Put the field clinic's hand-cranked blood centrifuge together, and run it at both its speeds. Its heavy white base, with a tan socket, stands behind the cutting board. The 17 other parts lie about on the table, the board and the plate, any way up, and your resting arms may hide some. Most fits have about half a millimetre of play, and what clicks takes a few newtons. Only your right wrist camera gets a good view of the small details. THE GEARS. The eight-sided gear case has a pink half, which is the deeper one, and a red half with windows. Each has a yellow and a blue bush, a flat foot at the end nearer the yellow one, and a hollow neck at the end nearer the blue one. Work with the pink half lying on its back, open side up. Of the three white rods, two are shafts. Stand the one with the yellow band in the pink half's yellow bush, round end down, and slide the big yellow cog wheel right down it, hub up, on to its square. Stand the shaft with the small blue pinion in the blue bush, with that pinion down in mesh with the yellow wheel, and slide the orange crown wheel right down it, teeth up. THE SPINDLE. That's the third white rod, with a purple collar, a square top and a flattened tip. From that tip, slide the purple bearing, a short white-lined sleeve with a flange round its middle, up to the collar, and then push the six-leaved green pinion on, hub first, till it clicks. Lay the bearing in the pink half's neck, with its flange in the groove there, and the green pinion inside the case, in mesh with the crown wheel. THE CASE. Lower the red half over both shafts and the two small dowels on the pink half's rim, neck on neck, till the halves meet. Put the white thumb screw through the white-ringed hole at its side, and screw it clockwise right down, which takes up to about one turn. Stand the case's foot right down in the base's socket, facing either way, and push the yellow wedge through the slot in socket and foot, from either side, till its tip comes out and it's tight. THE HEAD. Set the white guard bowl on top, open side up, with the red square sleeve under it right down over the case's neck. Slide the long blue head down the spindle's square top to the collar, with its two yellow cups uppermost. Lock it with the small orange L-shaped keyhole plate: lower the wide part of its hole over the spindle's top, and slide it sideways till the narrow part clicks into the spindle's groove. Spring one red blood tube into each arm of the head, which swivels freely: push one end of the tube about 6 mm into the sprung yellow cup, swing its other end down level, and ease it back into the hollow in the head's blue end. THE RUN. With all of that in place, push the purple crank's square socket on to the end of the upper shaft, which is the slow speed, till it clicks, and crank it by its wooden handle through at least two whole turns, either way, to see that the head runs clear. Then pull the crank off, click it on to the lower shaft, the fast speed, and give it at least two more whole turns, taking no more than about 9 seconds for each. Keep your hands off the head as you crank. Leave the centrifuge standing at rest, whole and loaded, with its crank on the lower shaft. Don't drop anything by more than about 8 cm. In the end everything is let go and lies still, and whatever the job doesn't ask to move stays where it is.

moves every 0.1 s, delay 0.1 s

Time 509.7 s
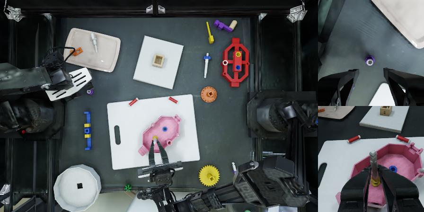C588 R498653225482537591598508516009 L431661270503600502413504451045

L494507498499501503500
L494507498499500503500
L494507498498500503500
L494507498499501503500
L494507498499500503500
L494507498499500503500
L494507498499501503500
R500501499 L494507498499501503500
L494507498499501503500
L494507498499500503500
R501501499 L494507498499500503500
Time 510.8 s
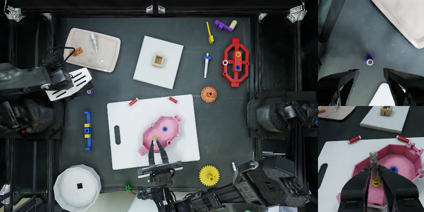C588 R498653225482536591598508516009 L431661270503600502413503451045

R501503499 L495506499499500503500
R500505500 L496506499499500503500
R500507500498500499492 L496505499
R500509500 L496505499
